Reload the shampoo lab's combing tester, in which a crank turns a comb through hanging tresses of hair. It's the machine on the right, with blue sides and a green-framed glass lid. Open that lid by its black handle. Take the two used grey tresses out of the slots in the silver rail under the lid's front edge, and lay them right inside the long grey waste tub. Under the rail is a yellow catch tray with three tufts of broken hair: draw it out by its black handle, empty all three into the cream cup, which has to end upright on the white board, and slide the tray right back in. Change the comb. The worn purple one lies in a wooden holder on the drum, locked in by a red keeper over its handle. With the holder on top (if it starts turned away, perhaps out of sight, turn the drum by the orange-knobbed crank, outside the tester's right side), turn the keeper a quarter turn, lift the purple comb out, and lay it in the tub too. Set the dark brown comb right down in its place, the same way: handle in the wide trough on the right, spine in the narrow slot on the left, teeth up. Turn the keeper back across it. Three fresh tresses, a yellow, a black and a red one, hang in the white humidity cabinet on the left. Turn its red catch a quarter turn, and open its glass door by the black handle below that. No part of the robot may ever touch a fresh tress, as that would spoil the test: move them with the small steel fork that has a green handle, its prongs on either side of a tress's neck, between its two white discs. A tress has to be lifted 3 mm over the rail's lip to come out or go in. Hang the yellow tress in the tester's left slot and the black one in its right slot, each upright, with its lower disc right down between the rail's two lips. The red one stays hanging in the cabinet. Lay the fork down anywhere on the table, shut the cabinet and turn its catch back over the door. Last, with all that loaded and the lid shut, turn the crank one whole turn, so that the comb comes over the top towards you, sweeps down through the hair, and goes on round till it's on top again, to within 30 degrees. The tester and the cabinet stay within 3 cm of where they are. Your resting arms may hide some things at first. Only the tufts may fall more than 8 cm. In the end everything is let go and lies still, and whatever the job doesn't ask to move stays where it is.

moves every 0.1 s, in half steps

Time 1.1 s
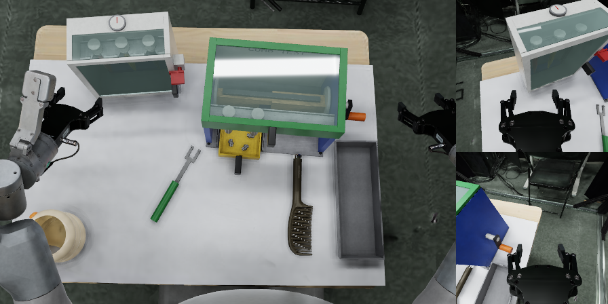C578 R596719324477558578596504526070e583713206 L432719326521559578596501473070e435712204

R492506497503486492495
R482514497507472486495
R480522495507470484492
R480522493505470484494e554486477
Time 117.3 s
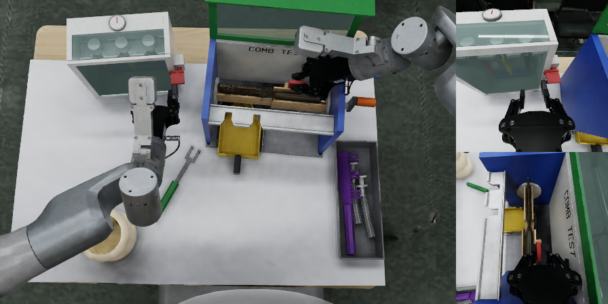C578 R536719333437577506510500600016e616653261 L469722328499554584600500500037e401680234

R500500498498500500493
R498500500500500500494
R498500500500500500495
R498500500500500500495
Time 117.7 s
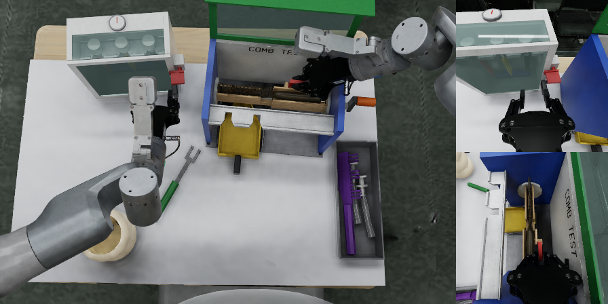C578 R536719333437577506510501600007e616653261 L469722328499554584600500500037e401680234

R498498502500500500495
R500498502502500500495
R500498502502500498495
R498498502500500500506
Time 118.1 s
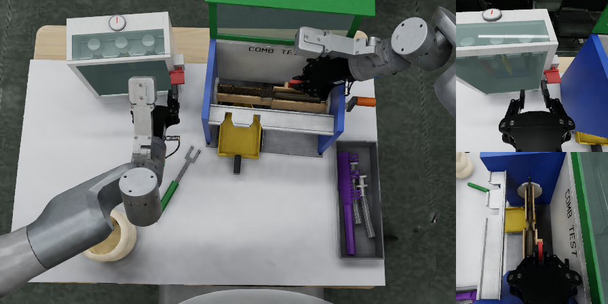C578 R536719333437577506510501600007e616653261 L469722328499554584600500500037e401680234

hold
hold
hold
hold
R500498500502514498500
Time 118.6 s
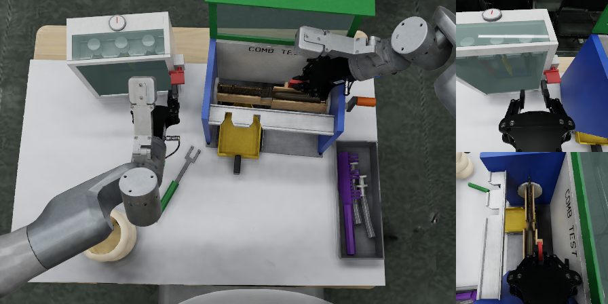C578 R536719333437577507512501599007e617653260 L469722328499554584600500500037e401680234

R498498498502530498500
R498496496502534500500
R498496496502534502500
R498496496500534502500
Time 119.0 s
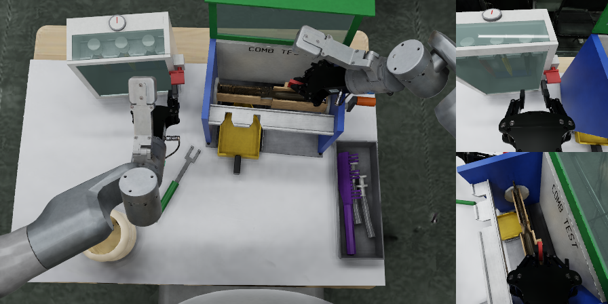C578 R536719332441578521534501594007e622655256 L469722328499554584600500500037e401680234

R498496496500534500500
R498496498502534500500
R498496498502534500500e505542478
R496496498500534500500e499546480
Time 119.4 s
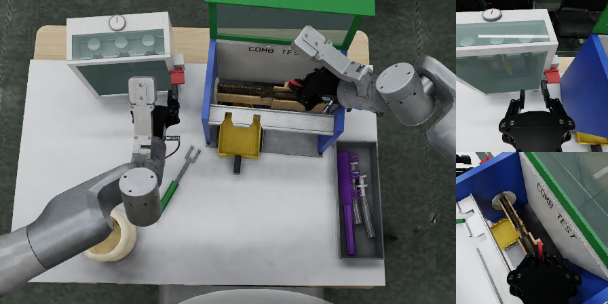C578 R535719332450578537560501580007e623662251 L469722328499554584600500500037e401680234

R496496498500534502500
R496496498502534500500
R496496498502534500500
R496496498502534500500
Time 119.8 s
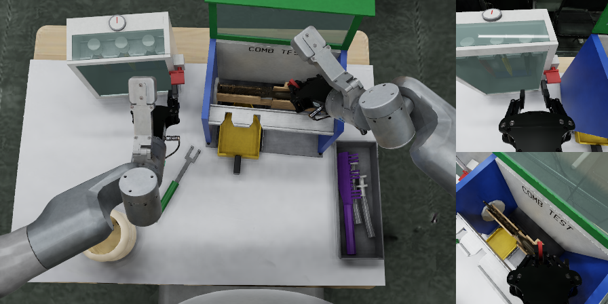C578 R535719331462578549579500561007e621671249 L469722328499554584600500500037e401680234

R496496500502534500500
R496496500502534500500e482520505
R496496500502534502500e481516509
R496496500504534500500
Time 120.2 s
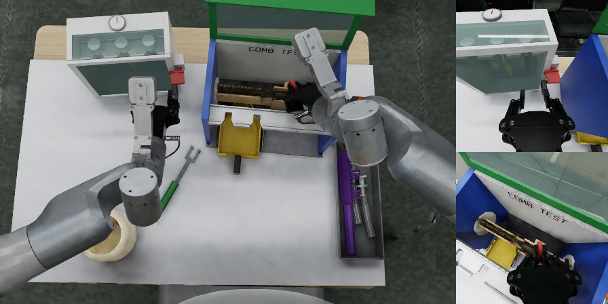C578 R535719331473578557591501542007e617676249 L469722328499554584600500500037e401680234

R496496502506534500500
R496496502506534502500
R496496502506534502500
R498496502506534500500
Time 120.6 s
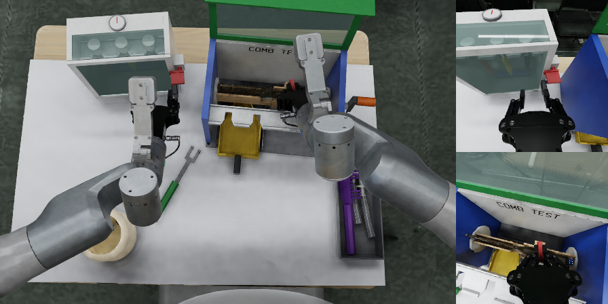C578 R534719331491575565599500514007e610680252 L469722328499554584600500500037e401680234

R498496502506536500500
R498496502506536500500
R500494504506530494500
R502494506507514492500
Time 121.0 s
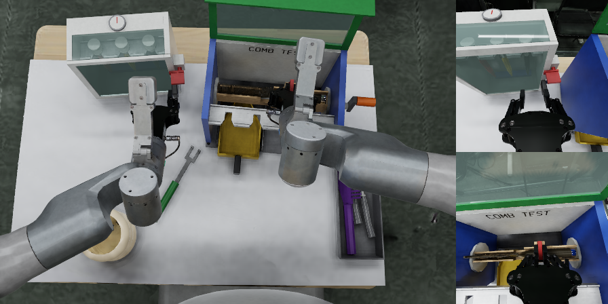C578 R534719331507573568599502488008e606660266 L469722328499554584600500500037e401680234

R502494506505498492500
R500496504502498500518
R500496502502500500519
R500498500500500500513
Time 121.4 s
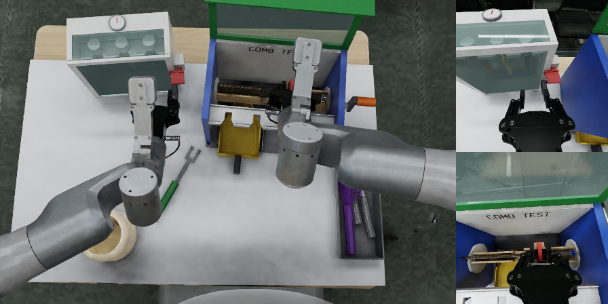C578 R534719331508573568599500488024e605656268 L469722328499554584600500500037e401680234

hold
hold
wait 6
R502470496502496500500 L501510518
R503440490504490500500 L500522536
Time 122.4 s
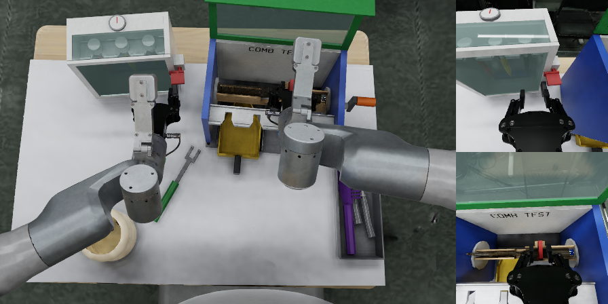C578 R534717330507573568600500490025e606655268 L470723330500554584600500500037e401680235

R506450494504494500500 L498518528
R514462501506484502500e539450483 L501504516
R522460503510470503500e563446462 L503494514
R538450506512468503495 L503486510
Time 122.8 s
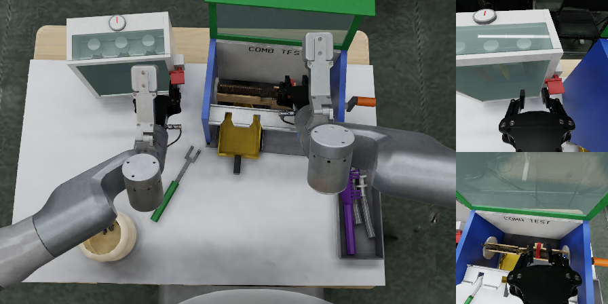C578 R535706330491569572600503509024e616645261 L470724334499555584600500500037e403681237

R538452502510468503495 L502480504
R544446503510470503492 L504478500
R546442501510470503493 L506476502e506508500
R550440501510472503492 L508478503e510512501
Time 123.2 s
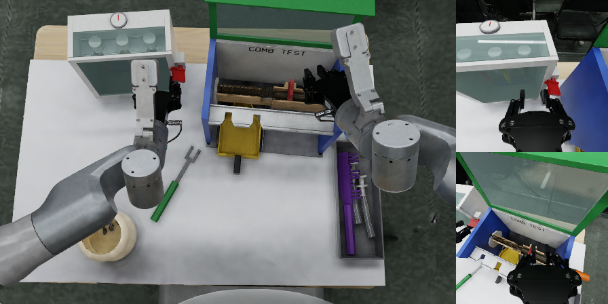C578 R542695329471563572594504534015e630640247 L470720335499555584600501501037e404681238

R550438499510474503494 L512484499
R540452503508482503500 L512490499
R540452505506482500495 L508496499
R540444503506476500500
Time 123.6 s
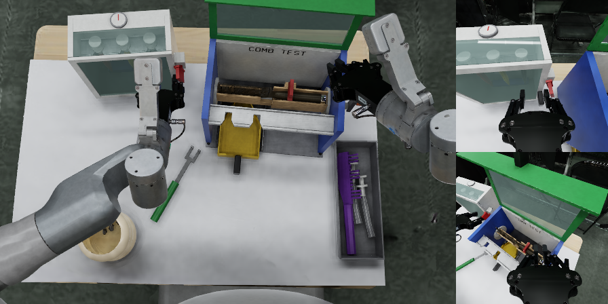C578 R548684328457560567585503552007e638638234 L472718335499554584600500501037e405682238

R544444507508482503500
R542444509508482503500
R538444508508476503500
R533452512506482502500
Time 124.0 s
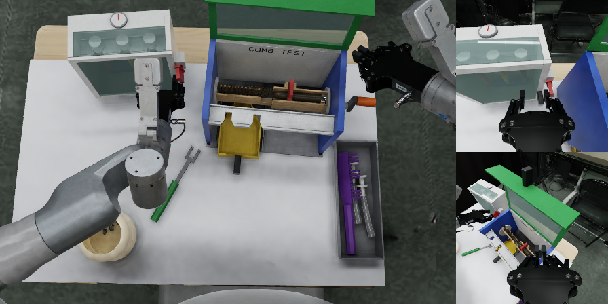C578 R555673329444556562575502566004e640637226 L472718335499554584600500501037e405682238

R527462516506484502500
R519464515506482502500e500508502
R519466515506486502500e500508506
R511484509502488502500
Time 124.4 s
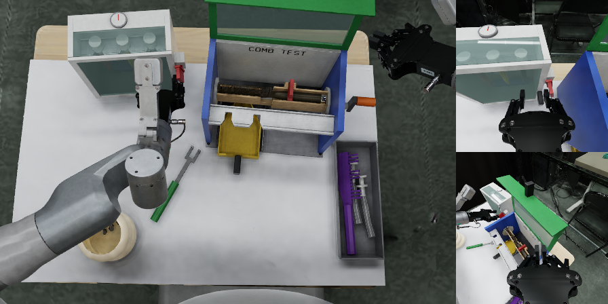C578 R558666331436552556566500575004e640638226 L472718335499554584600500501037e405682238

R507488511502488502500
R505486512504488502500
R503488512504490500500
R503490510502492500500
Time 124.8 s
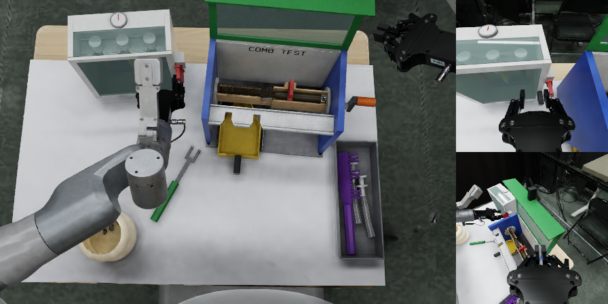C578 R559663333430551551559500581004e640637228 L472718335499554584600500501037e405682238

R501492508502492500500
R503492508502492500500 Le504510496
R503492508502492502500 Le504510496
R503496508
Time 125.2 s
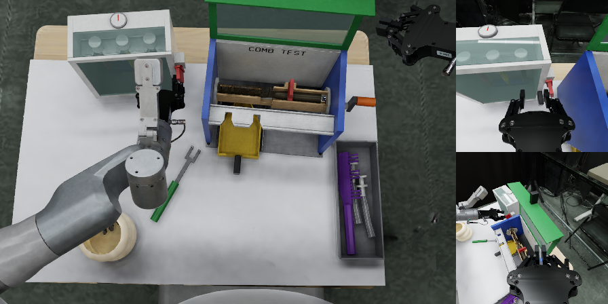C578 R559661334427549548554499584004e639637230 L472718335499554584600500501037e405683238

R502502504
R500504500
R500504500
R500504500
R502504502
R502504502
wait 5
L501508478498498500500
L503516454494498500500
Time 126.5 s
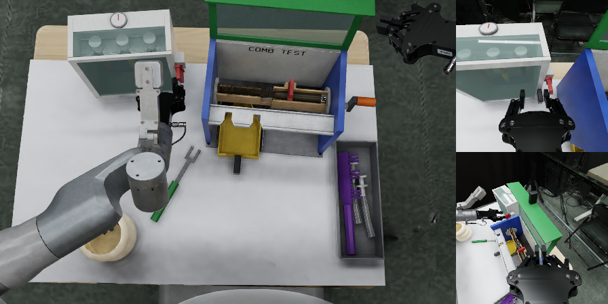C578 R559661334427549548554499584004e639637230 L472719332499555583600500501037e406684237

L514538471482502501500
L518548497476502500500
L513528511484500501500
L507520516492498499495e521516511
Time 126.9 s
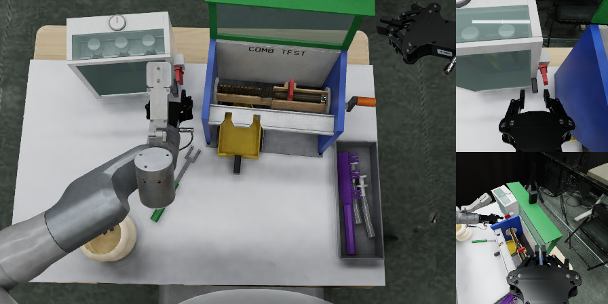C578 R559661334427549548554499584004e639637230 L476726330500565576600501500037e408685239

L503520518494498500495e518516507
L503524512494500500500
L501516510
L499510510
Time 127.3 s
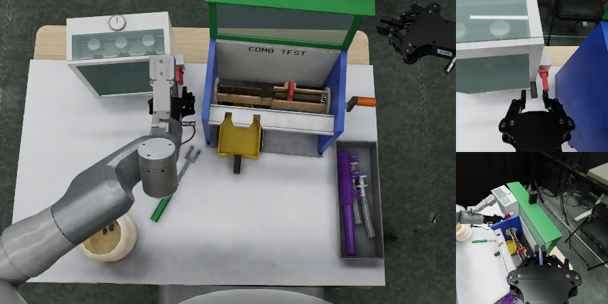C578 R559661334427549548554499584004e639637230 L476730333500568574600500500033e411688240

L499508510
L499510510
L499510510
L499510510
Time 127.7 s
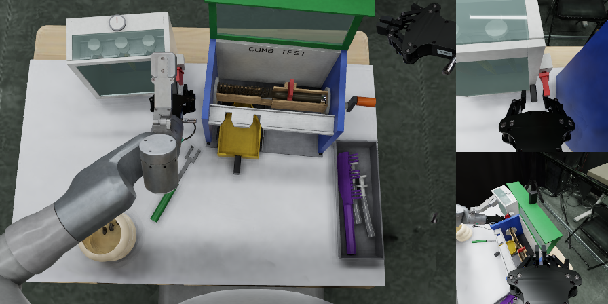C578 R559661334427549548554499584004e639637230 L476732335500568574600500500033e412688241

L497508510
L498504506
L498502502500498500495
L500500500500500500495
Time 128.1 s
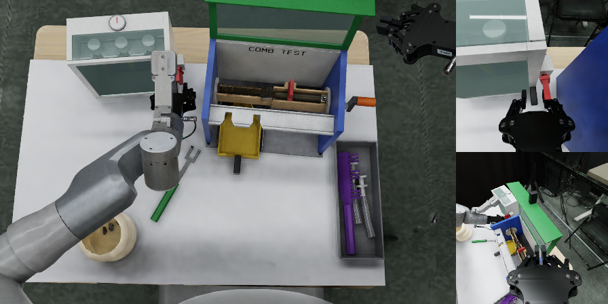C578 R559661334427549548554499584004e639637230 L477733336500568574600500500030e412688241

L498502500498500502492
L498502500498500502492
L498500500500498500492
L498500500500498500492
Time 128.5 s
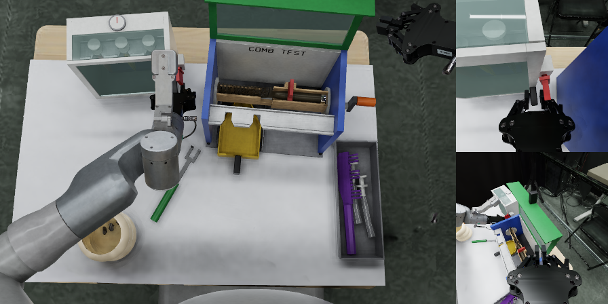C578 R559661334427549548554499584004e639637230 L476733336500568573600500500020e412688242

L498502500500500500492
L498502500500500500492
L500500498500500500493
L500500498500500500494
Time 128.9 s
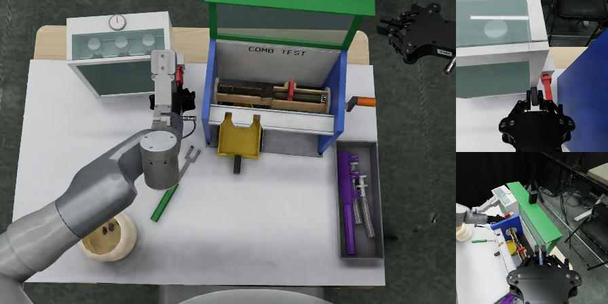C578 R559661334427549548554499584004e639637230 L476733337499568573600501500014e412688242

L500500498500500500495
L500500498500500500495
L500500498500500500506
hold
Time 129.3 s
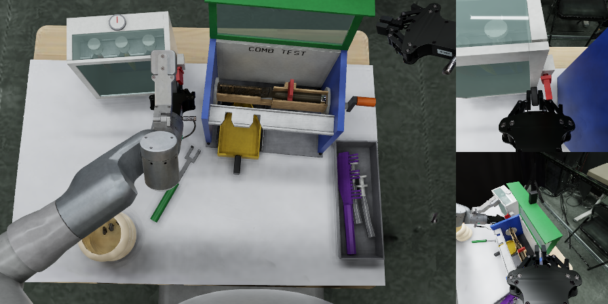C578 R559661334427549548554499584004e639637230 L476733336499568573600501500014e412688242

hold
hold
L498500472496516500500
L496502446492530501500
L488502435490534501500
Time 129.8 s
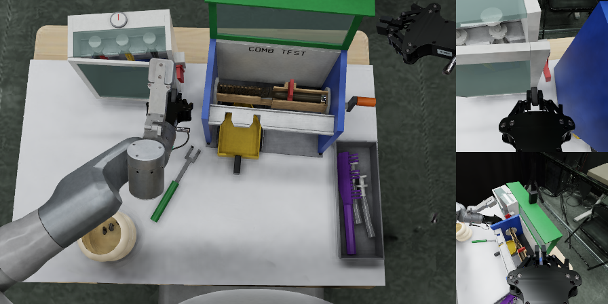C578 R559661334427549548554499584004e639637230 L476732330509570571599501486013e405683237

L482504433488536501500
L476506434488536503500
L472506434490534505500
L466506438490534505500
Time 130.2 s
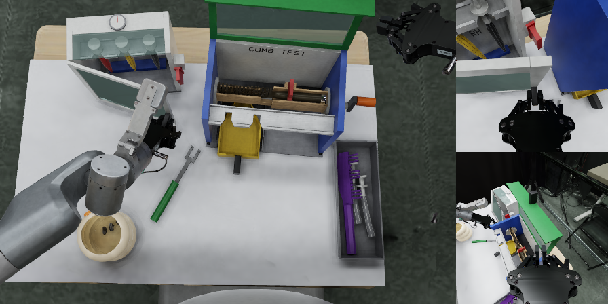C578 R559661334427549548554499584004e639637230 L472733316526575560592500460013e394671228

L464504441490536505500
L458502445491534507500
L455502447491534507500
L451504453491534507500
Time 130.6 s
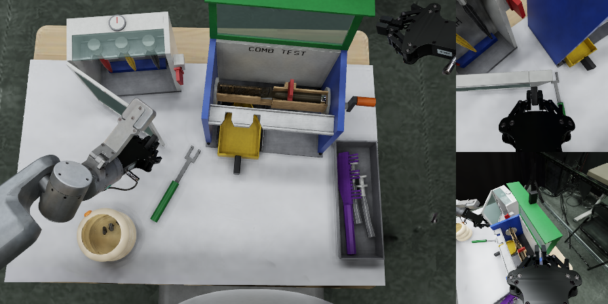C578 R559661334427549548554499584004e639637230 L464733305537580547577501437013e387658219

L447504456491532507500
L442504460495532512500
L436504462497532514500
L432504467497530514500
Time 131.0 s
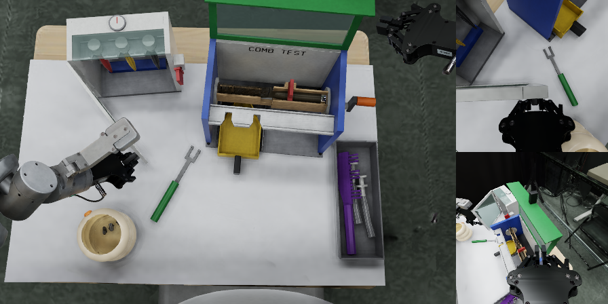C578 R559661334427549548554499584004e639637230 L455733297542584536560504420013e385650213

L428504471499530514500
L423504477503532514500
L421502483503530514500
L418502491503530514500
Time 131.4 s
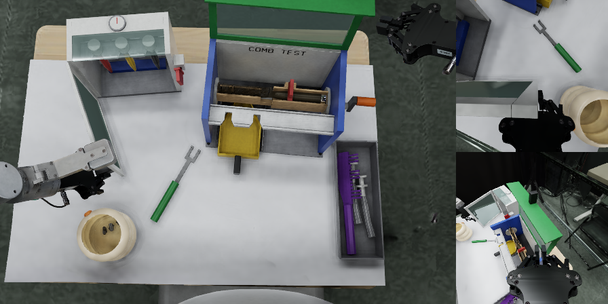C578 R559661334427549548554499584004e639637230 L440734291542587525534510407014e384644208

L418502497505530514500
L424502503507526512500
L433500510507522509500
L443498512506518506500
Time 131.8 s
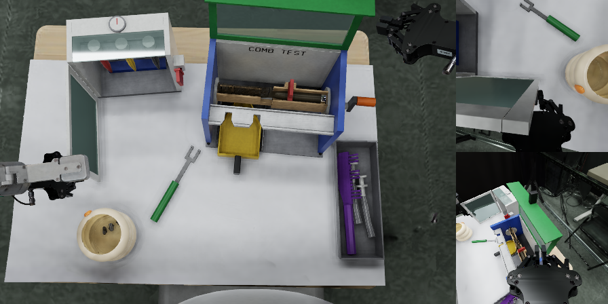C578 R559661334427549548554499584004e639637230 L428734290541589519513515402015e384643207

L461498511504508506500
L467498514504504504500
L467498514506508502506
L467498516506508504500
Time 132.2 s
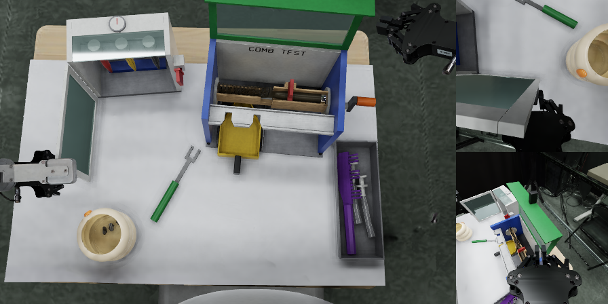C578 R559661334427549548554499584004e639637230 L423734291541590517505517402016e384643207

L471498514504504504500
L475498514504504502500
L475498514
L477498513504502502500
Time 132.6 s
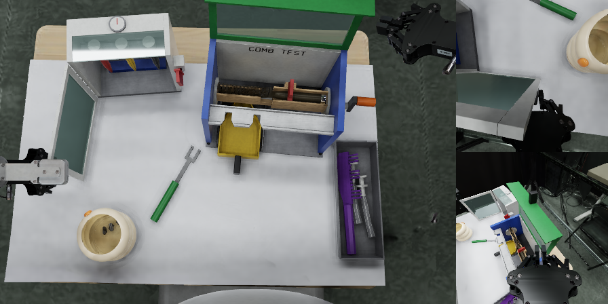C578 R559661334427549548554499584004e639637230 L420734291541590516501518402016e384644208

L479498513504504502500
L479498513504504502500
L485498511
L489496509
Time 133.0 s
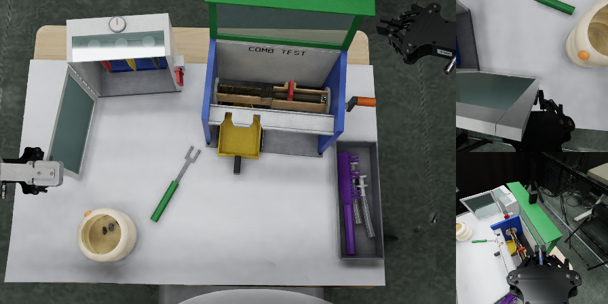C578 R559661334427549548554499584004e639637230 L418734292541590516497519402016e384644208

L489496509502496502520
L491496509502496502520
L493498508502498500514
L494498506
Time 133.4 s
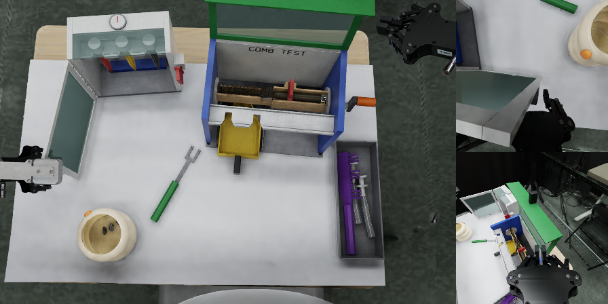C578 R559661334427549548554499584004e639637230 L417734293541590517498520402035e384644208

L496498504
L496498504
L496498504
L496498504
L496498504
L496498504
L498498502
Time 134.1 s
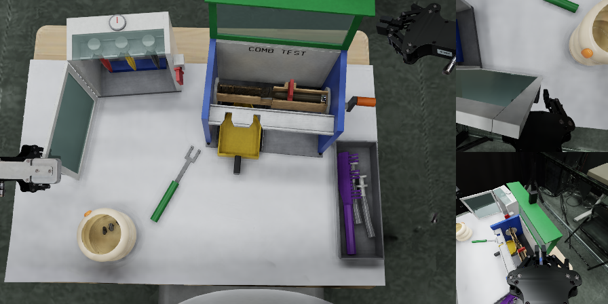C578 R559661334427549548554499584004e639637230 L417734293541590517498520402035e384644208

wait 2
L493466491500498500500
L485434483500494500500
L482432467500480498500
L489446447498468494500
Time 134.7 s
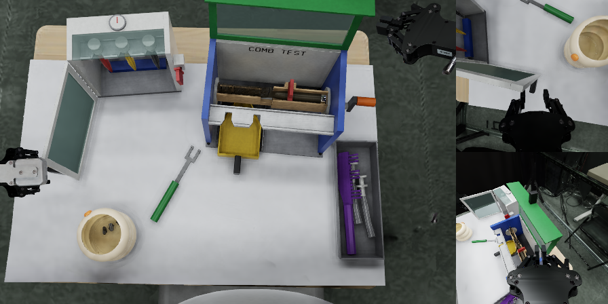C578 R559661334427549548554499584004e639637230 L415722288541588522509520402035e385636200

L498464442494466494500
L506474446492466493500
L523482457493468491500
L530488466491468491500
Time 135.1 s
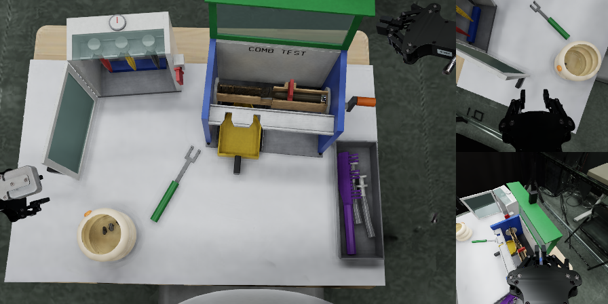C578 R559661334427549548554499584004e639637230 L418717279541587528535514407035e388625190

L547498479489468489500
L559506488489468489500
L566514496489474491500
L568520502490476493500
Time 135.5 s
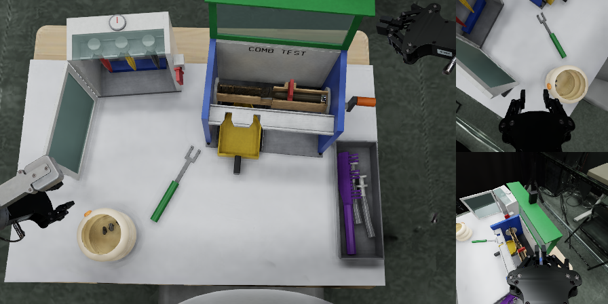C578 R559661334427549548554499584004e639637230 L428718277540587530554504416035e389624188

L562518506492482493500
L562522506492486493500
L565528512492484493500
L571530511492484493500
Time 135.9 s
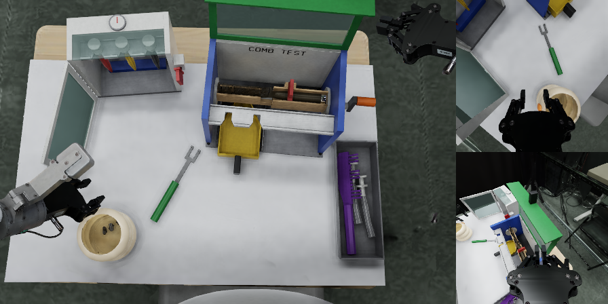C578 R559661334427549548554499584004e639637230 L442723280538587532568497427035e386631195

L546518507496492496500
L546520505496494498500
L553530512494486498500
L571534511494488496500
